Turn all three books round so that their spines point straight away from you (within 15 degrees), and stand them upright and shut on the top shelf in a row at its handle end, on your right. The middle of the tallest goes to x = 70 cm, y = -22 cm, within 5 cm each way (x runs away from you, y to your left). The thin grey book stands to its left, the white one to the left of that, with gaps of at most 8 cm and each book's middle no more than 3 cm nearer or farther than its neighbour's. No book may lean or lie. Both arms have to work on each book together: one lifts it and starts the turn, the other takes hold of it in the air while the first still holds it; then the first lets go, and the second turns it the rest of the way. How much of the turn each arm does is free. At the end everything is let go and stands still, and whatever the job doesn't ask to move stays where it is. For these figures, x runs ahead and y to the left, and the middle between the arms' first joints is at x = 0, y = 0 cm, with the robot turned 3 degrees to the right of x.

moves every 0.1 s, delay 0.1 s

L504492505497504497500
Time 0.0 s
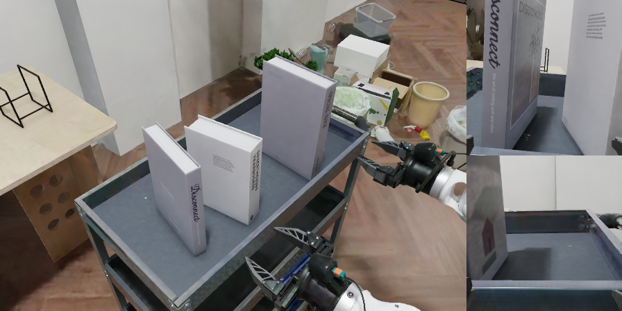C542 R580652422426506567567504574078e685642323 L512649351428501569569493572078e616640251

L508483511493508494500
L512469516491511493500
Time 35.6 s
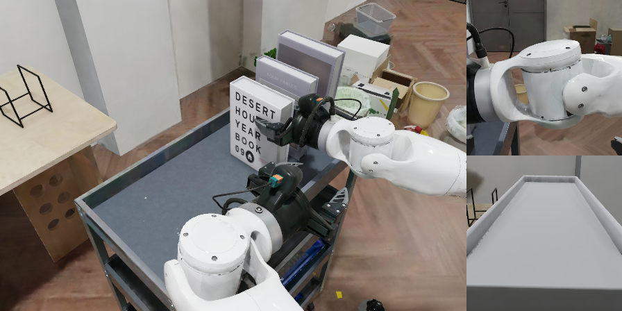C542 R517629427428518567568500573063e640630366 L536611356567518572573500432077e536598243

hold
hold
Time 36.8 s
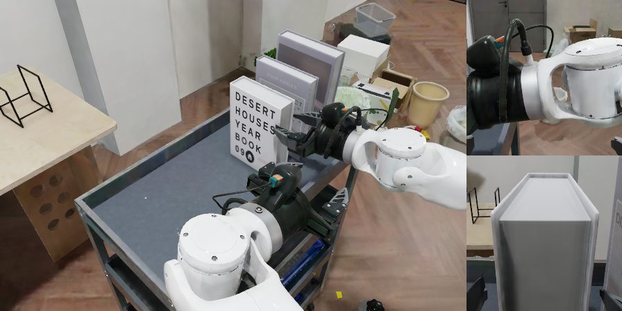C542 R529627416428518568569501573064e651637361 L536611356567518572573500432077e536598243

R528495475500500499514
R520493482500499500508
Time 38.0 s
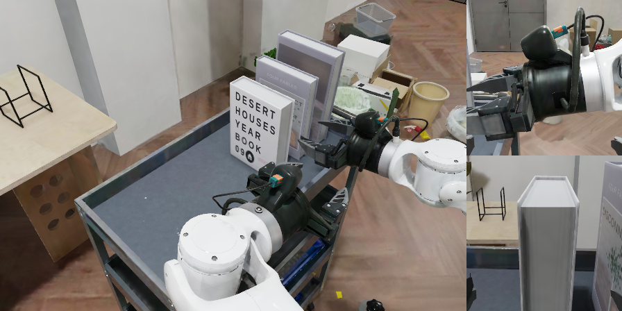C542 R540625406428518567568501573076e661641355 L536611356567518572573500432077e536598243

hold
hold
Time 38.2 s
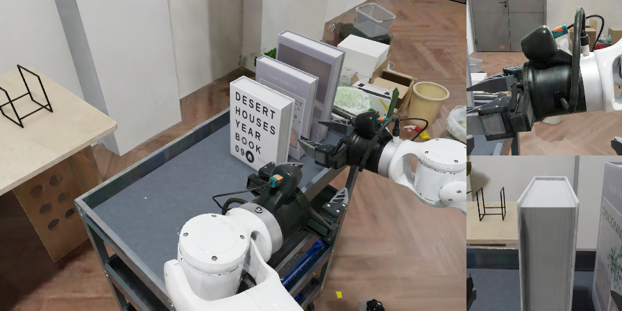C542 R540625406428518567568501573076e661641355 L536611356567518572573500432077e536598243

hold
hold
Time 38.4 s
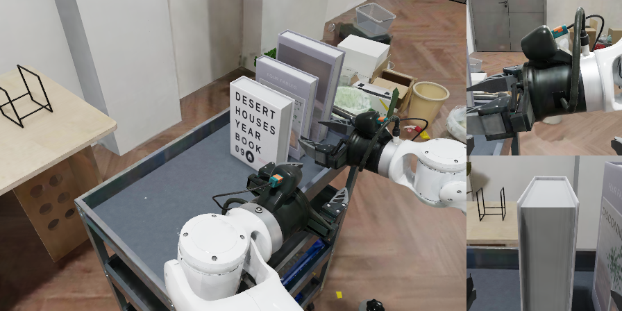C542 R540625406428518567568501573076e661641355 L536611356567518572573500432077e536598243

hold
hold
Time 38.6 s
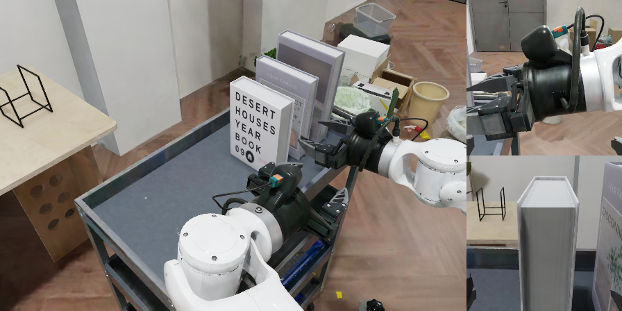C542 R540625406428518567568501573076e661641355 L536611356567518572573500432077e536598243

done
